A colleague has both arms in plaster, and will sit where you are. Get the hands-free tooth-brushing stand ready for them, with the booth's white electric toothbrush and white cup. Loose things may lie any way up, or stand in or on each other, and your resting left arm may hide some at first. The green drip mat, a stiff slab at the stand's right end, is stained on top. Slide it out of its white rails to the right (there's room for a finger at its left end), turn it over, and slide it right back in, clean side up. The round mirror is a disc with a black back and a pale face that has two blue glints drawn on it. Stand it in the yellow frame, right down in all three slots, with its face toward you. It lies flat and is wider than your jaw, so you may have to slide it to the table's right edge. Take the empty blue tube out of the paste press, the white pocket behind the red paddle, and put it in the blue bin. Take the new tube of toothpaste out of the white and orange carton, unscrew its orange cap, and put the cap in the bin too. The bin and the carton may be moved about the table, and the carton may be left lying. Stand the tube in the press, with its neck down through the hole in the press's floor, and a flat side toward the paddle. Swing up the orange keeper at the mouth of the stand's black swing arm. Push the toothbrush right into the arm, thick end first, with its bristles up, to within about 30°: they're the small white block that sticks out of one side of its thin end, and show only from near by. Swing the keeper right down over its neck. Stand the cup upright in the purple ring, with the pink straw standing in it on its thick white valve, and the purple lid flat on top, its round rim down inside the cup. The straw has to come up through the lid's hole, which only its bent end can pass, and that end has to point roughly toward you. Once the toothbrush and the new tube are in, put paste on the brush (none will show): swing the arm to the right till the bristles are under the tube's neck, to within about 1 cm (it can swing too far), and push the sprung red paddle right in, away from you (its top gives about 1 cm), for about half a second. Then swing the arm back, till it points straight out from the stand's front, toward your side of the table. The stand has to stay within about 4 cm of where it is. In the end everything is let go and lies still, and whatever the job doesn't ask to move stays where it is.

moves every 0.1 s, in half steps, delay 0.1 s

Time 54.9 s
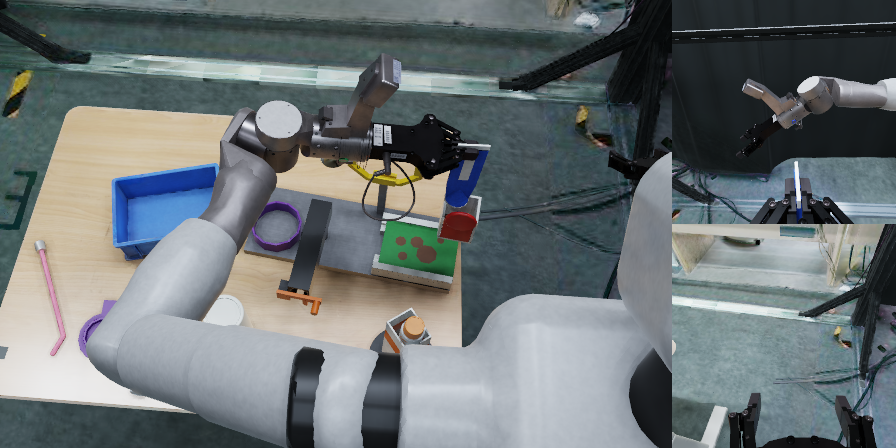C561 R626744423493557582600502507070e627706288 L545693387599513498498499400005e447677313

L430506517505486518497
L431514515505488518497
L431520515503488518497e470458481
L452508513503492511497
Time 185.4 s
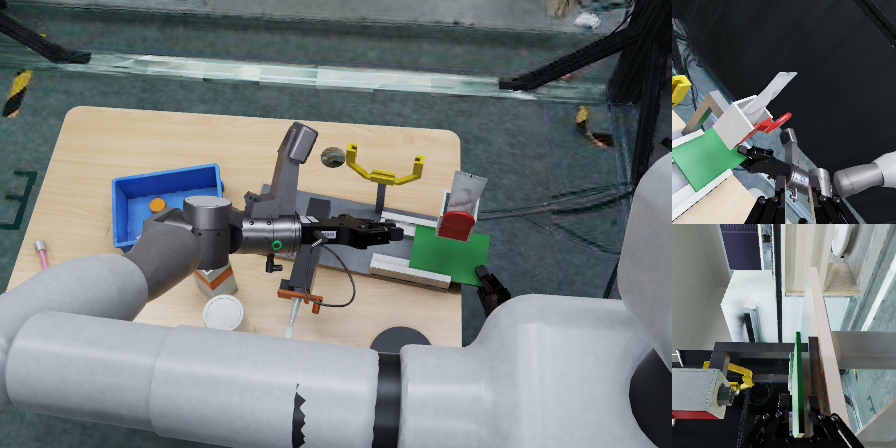C561 R560770380460500591499600500017e618708279 L521716368594529516532433433022e430645300

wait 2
R528502491
R554502487
R552504499493498496492
R531502514486496492492
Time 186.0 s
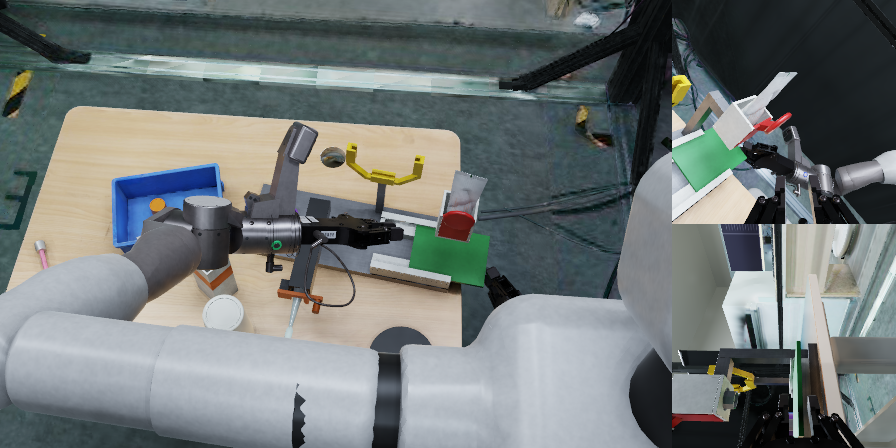C561 R566770379459501591500600499016e622708277 L521716368594529516532433433022e430645300

R518494522484496491485
R517496520484496491489
R510496509491498495500
R504496501
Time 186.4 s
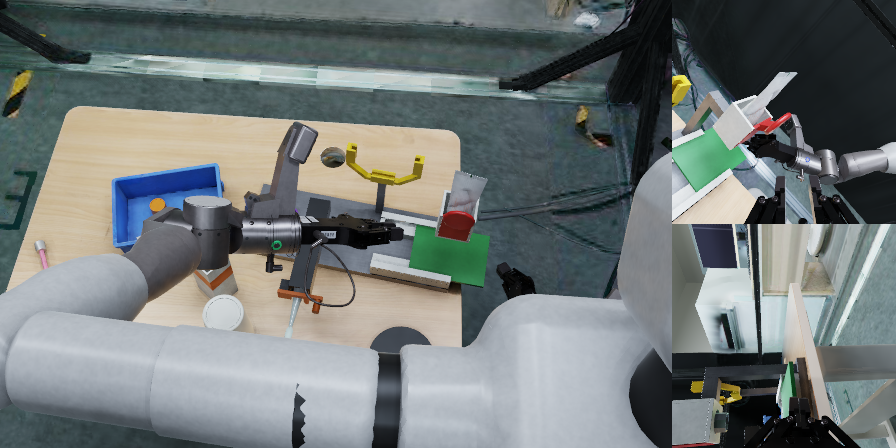C561 R569770383458513590506599488000e630707275 L521716368594529516532433433022e430645300

R480502503
R460504507
R445502511
R449500510
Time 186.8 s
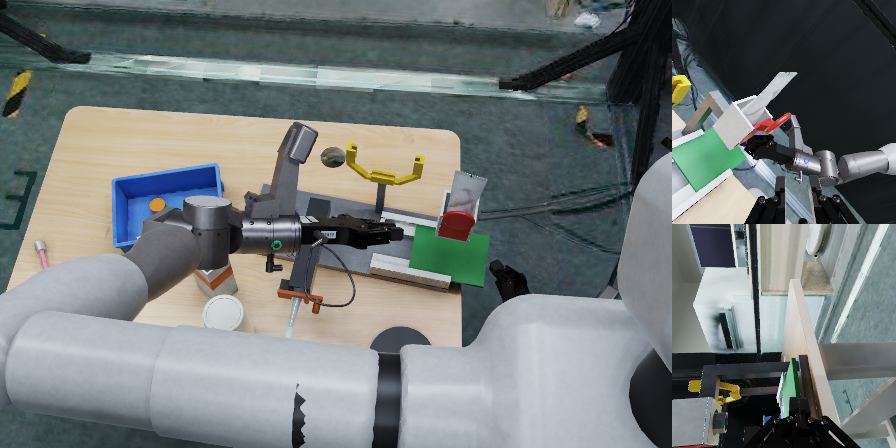C561 R565770385458514590506599488000e628707276 L521716368594529516532433433022e430645300

R467502507
R472502504
R474502505
R471500506
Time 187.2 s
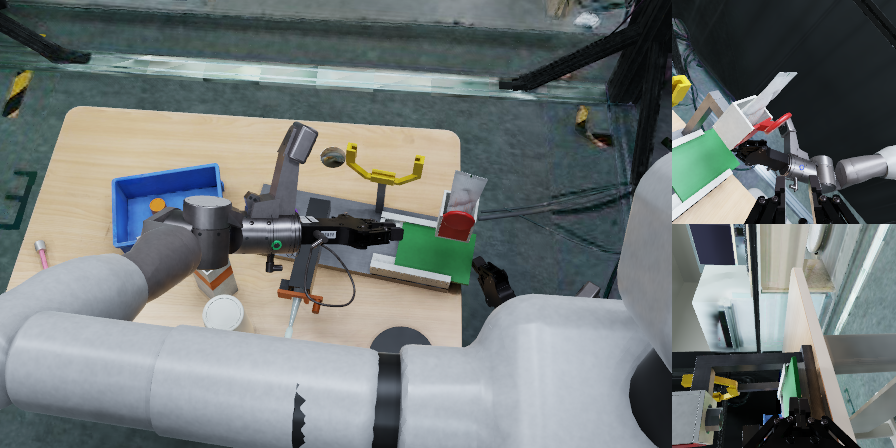C561 R558770386458514590506599487000e623708278 L521716368594529516532433433022e430645300

R477502506
R485502502
R487502500
R487502502
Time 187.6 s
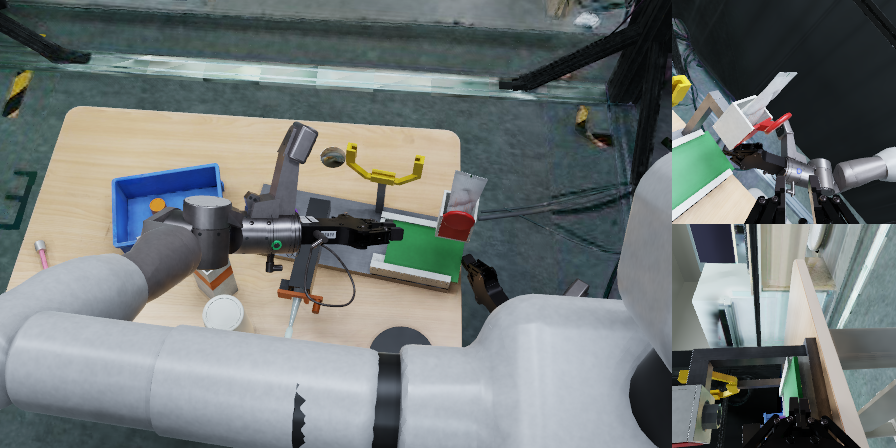C561 R554770387458514590506599488000e620708280 L521716368594529516532433433022e430645300

R489502503
R487502502
R485502502
R487502500e500500515
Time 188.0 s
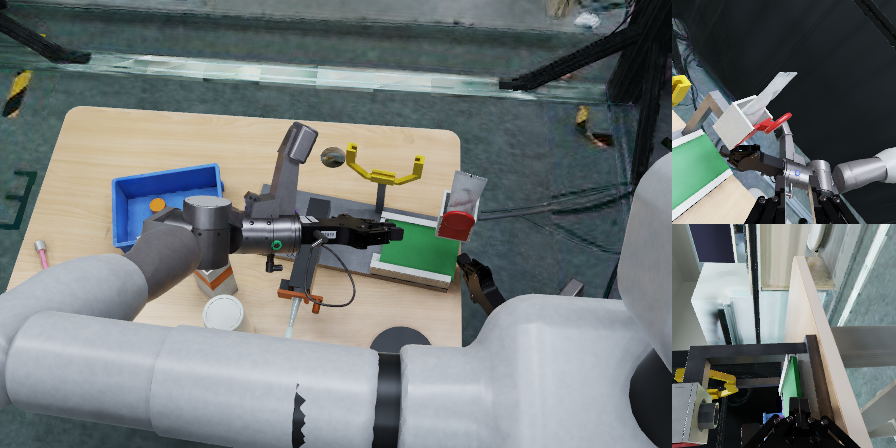C561 R552770388458514590506599487000e619708281 L521716368594529516532433433022e430645300

R494502500e505500512
hold
hold
hold
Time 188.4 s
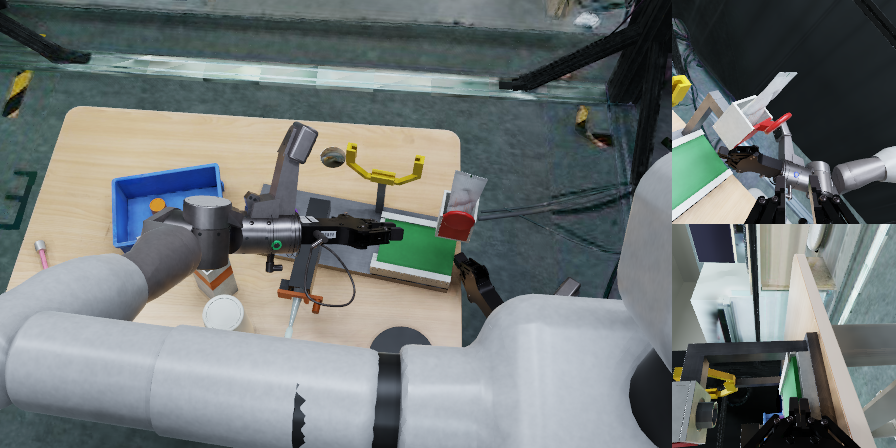C561 R551770388458514590506599487000e619708282 L521716368594529516532433433022e430645300

R509496471502494499500
R519490443506490495500
R523494438504490493500
R491494445507488492514
R458490450512484489505
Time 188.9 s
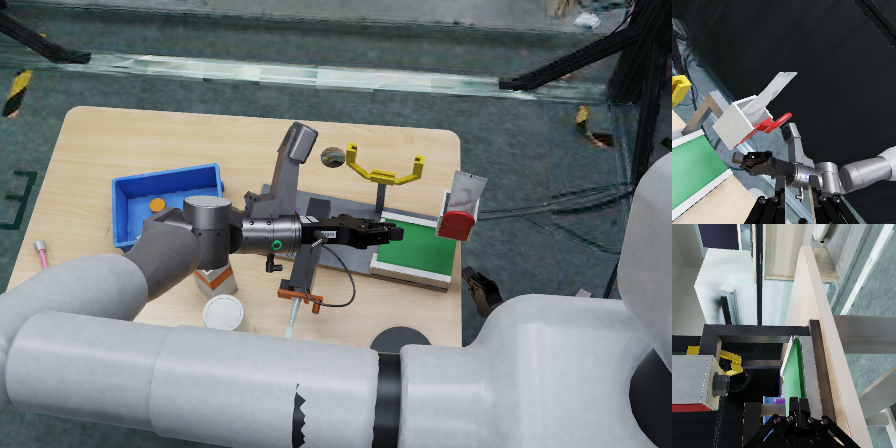C561 R553768379452512587510599492001e626707277 L521716368594529516532433433022e430645300

R444488448512480489500
R450490452513476483500
R457494456515474479505
R464496466517474478508
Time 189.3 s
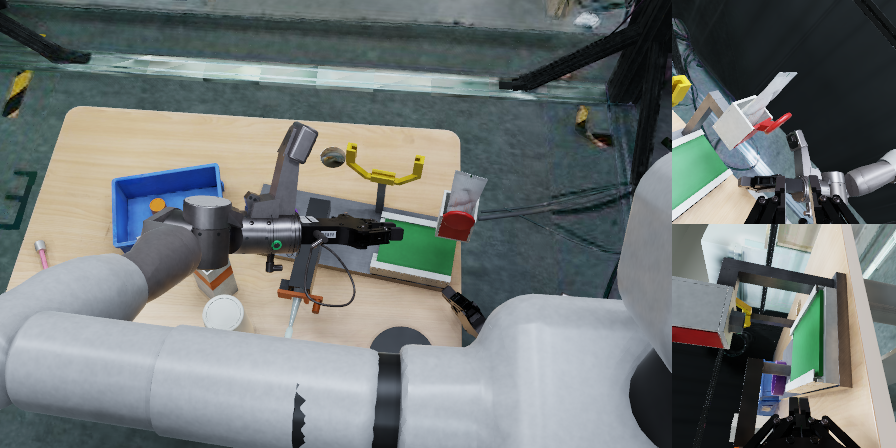C561 R544766370442510581519598502000e628707276 L521716368594529516532433433022e430645300

R468496476518474476507
R471498479516474474507
R474496482516474475505
R476498482518474476507
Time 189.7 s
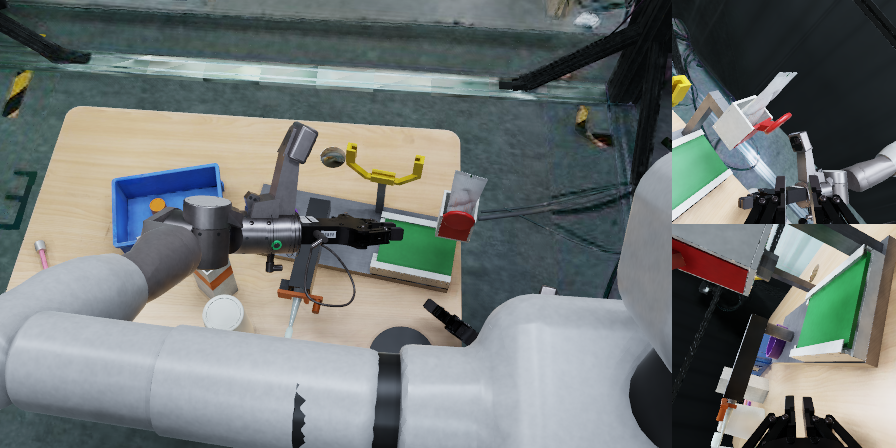C561 R536766363428513568536591521008e633706280 L521716368594529516532433433022e430645300

R477500485518474474505
R477500485516474474507
R479498487516474475505e515494519
R479498487516474475508e513494520
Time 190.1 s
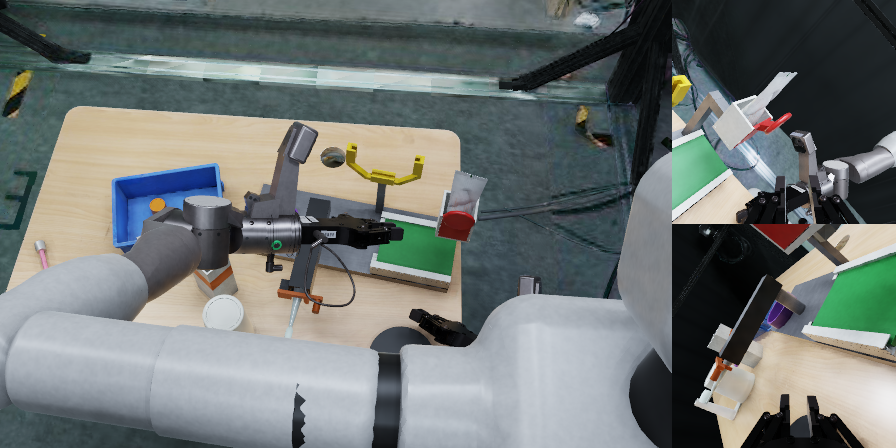C561 R530766358419520555546579539017e637705285 L521716368594529516532433433022e430645300

R481500492516478475505
R482498490518476474508
R482498490518474474505
R482498490518474476508
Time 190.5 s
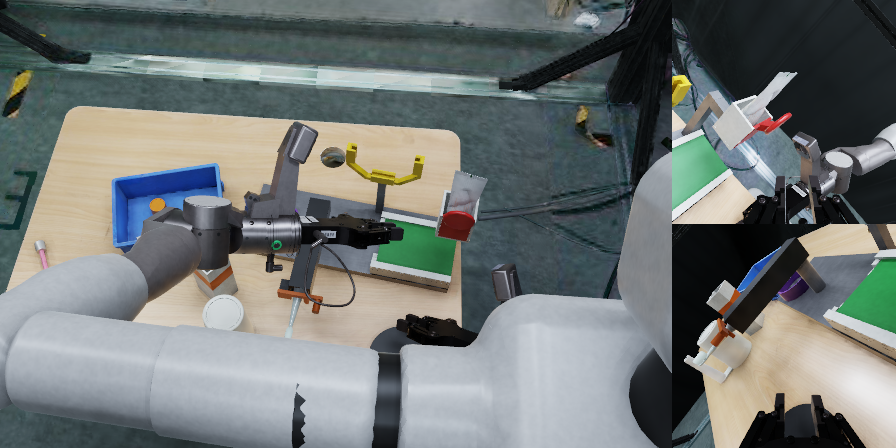C561 R526767355415531542551565557026e639703291 L521716368594529516532433433022e430645300

R481500492516474475505
R481500492516476474508
R483498495518476474505
R480498490518474476508
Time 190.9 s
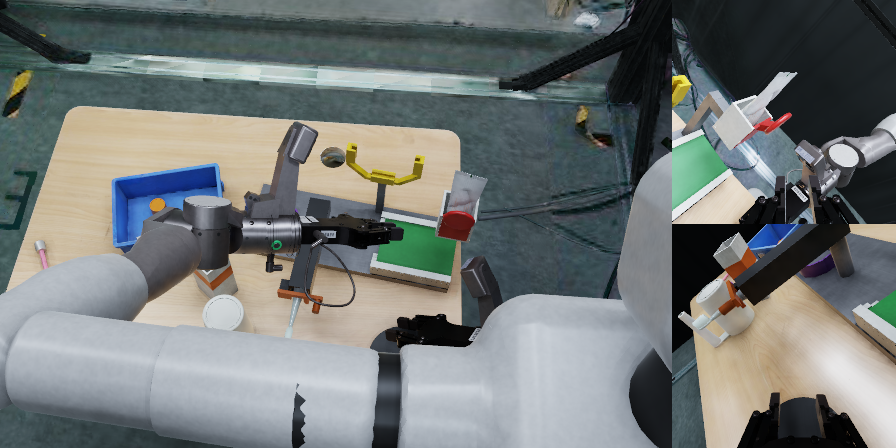C561 R522768352415543530550547573035e640701298 L521716368594529516532433433022e430645300

R479496492518474476505
R478496491518474476508
R477496493518476476505
R478496491516476475508
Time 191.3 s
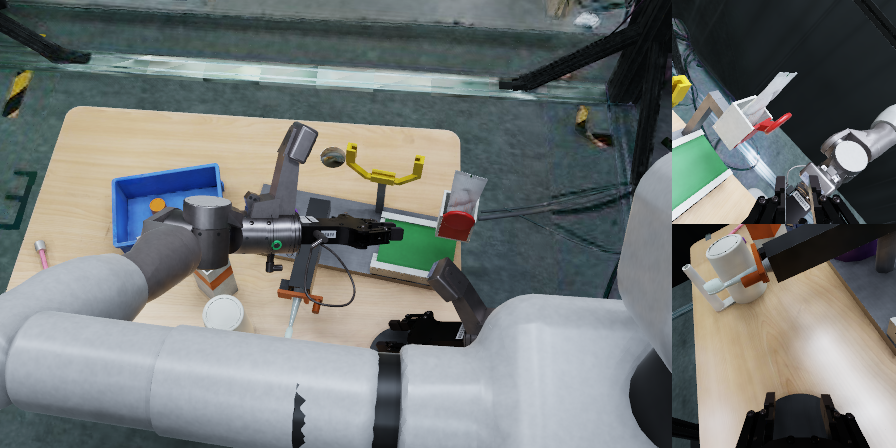C561 R519769350419554521543531585043e639699305 L521716368594529516532433433022e430645300

R476494491516474475505
R477494493517476478508
R480494496516480482505
R485498495511484484500
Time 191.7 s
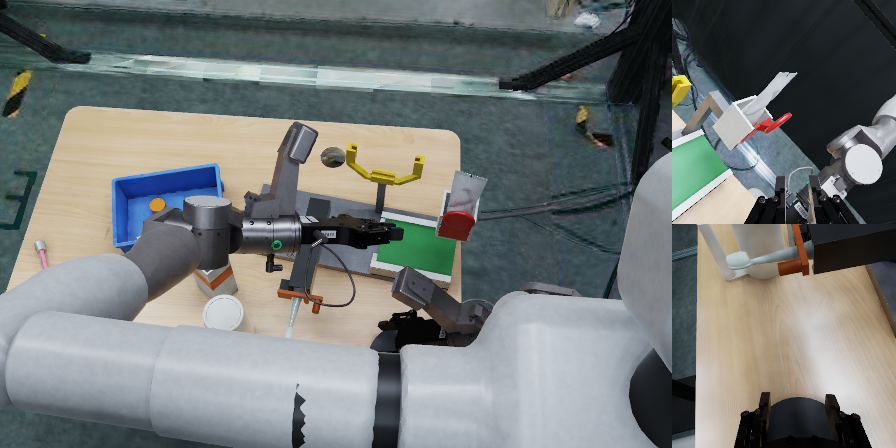C561 R515770347428568514530513594053e634696313 L521716368594529516532433433022e430645300

R485496495510484486506e476496518
R485498494511482484505
R485500494509484484500
R488498499507490490500
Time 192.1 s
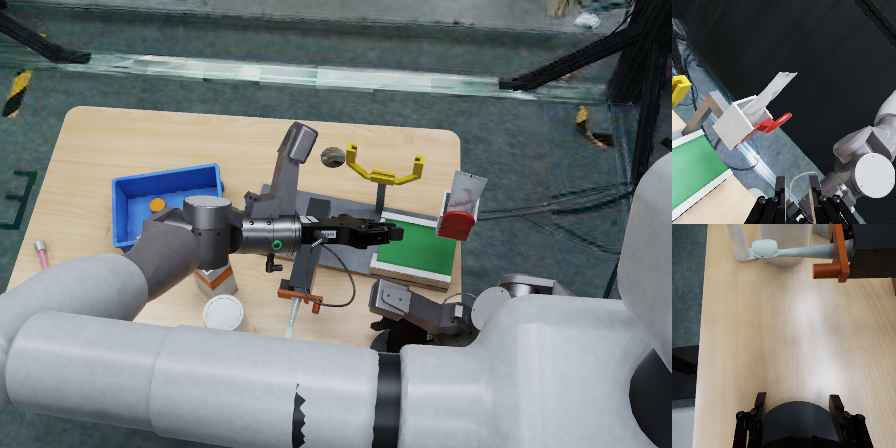C561 R513770346435575511519503598059e630694317 L521716368594529516532433433022e430645300

R494496500
hold
hold
hold
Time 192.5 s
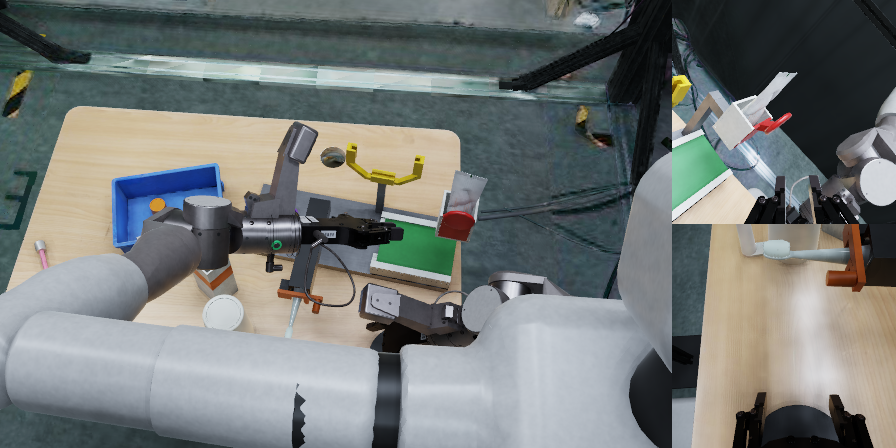C561 R512770345437577510516500599059e627694319 L521716368594529516532433433022e430645300

R491520503
R482542505
R487544500
R495536494
R512520495
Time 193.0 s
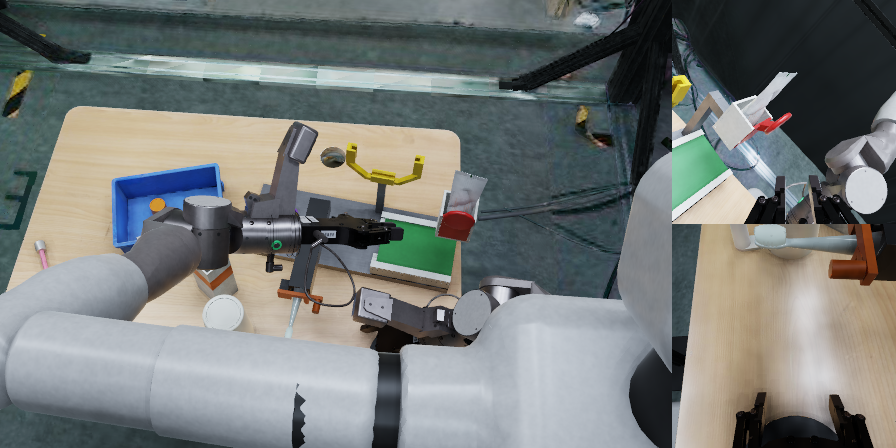C561 R509776347437577511516499599059e624695319 L521716368594529516532433433022e430645300

R524508490
R542504492498500491500
R554504493497500482500
R559504497496500480500
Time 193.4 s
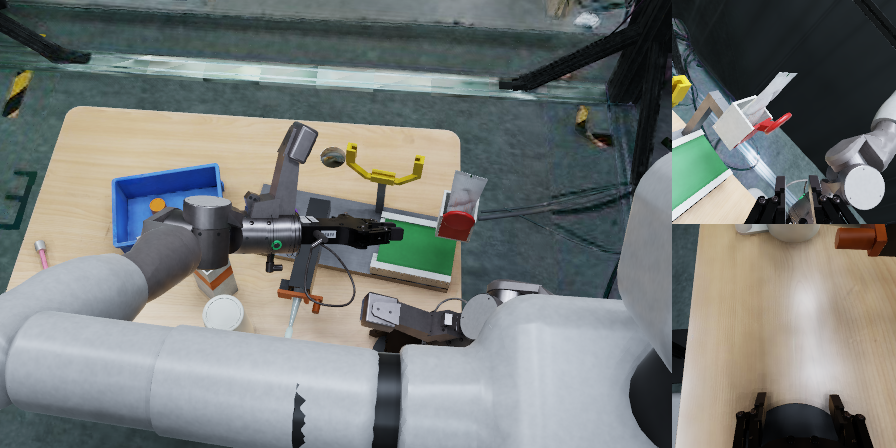C561 R515777345440579510516500599059e626694319 L521716368594529516532433433022e430645300

R556504500496500480500
R538502499498500487500
R532502499499500489500e512500495
R530504496497500489500e512502495
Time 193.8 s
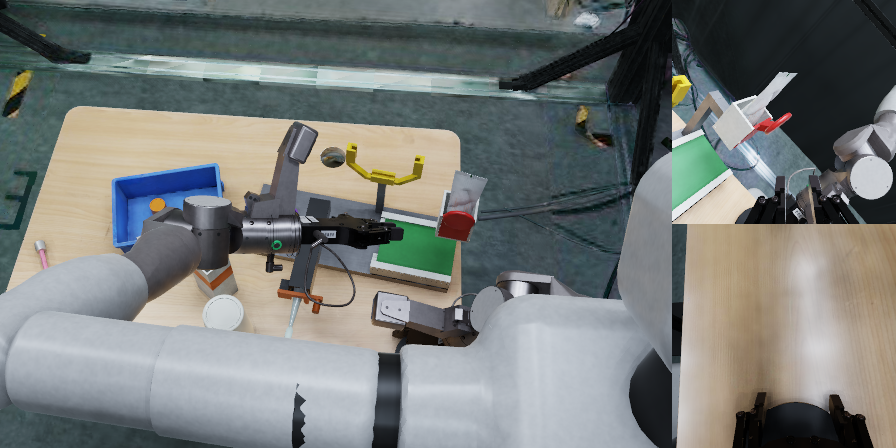C561 R524778345450586508516500599059e630692320 L521716368594529516532433433022e430645300

R526504495497502491500
R522504496498502493500
R521502498498502493500
R515502500
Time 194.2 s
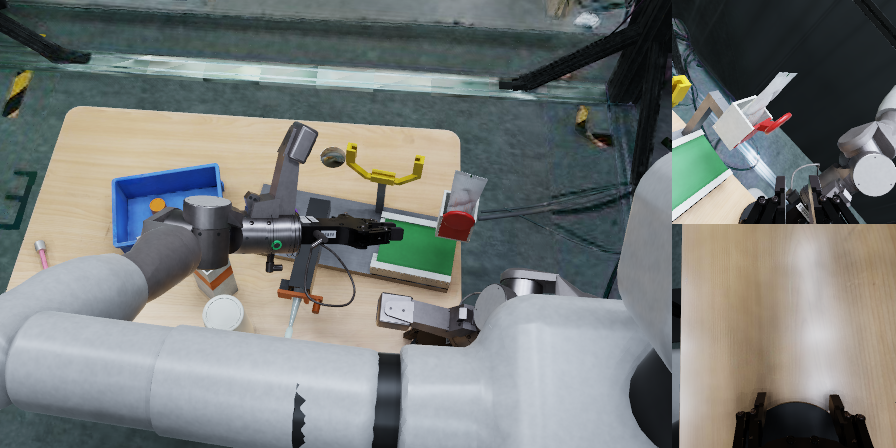C561 R528778344454589508516500599059e631693320 L521716368594529516532433433022e430645300

R515502500
R516502501
R519502499
R515502498
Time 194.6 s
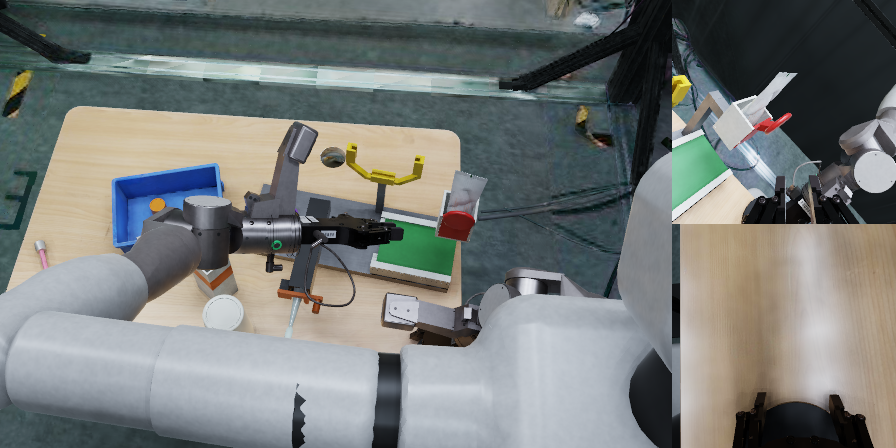C561 R531778344456590507517500599059e633692320 L521716368594529516532433433022e430645300

R509502498
R504502499
R502502501
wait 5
R500474500500508508500
R498448501497516516500
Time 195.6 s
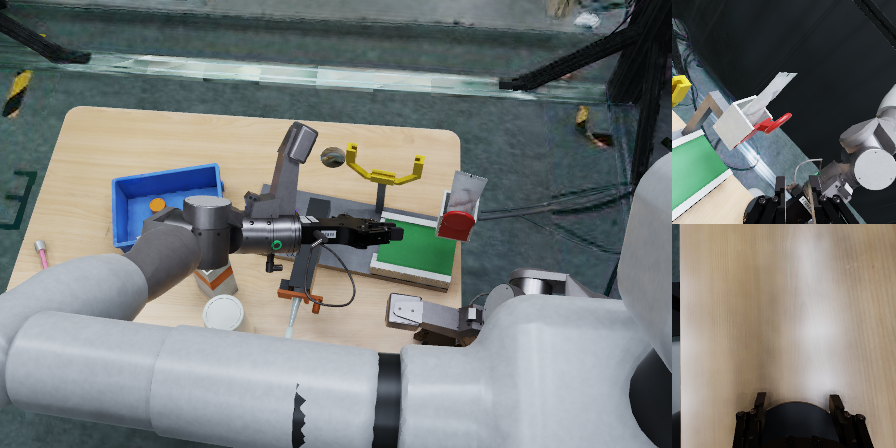C561 R532778344456590507517500599059e634692319 L521716368594529516532433433022e430645300

R498454499497522524500
R501474498496526528500
R511490493493528529494
R509488492493528529494
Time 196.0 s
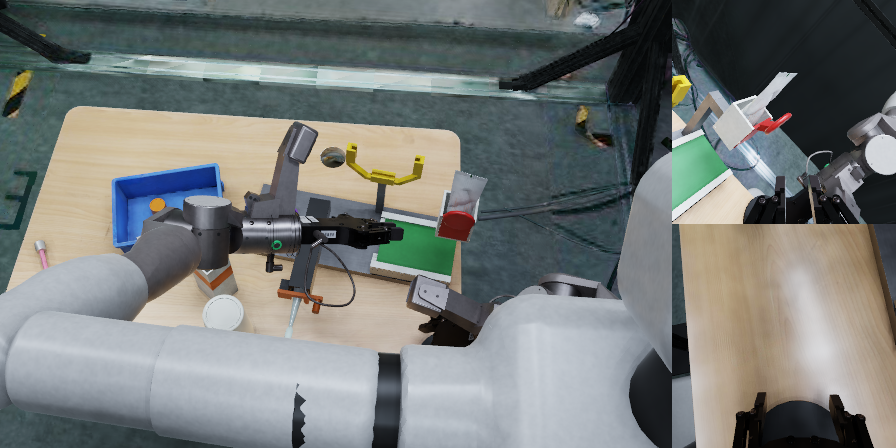C561 R532770345443581515533506594058e643694311 L521716368594529516532433433022e430645300

R511488493494528527493
R508488494494528527500
R508488494494530527500
R510488495494530527500
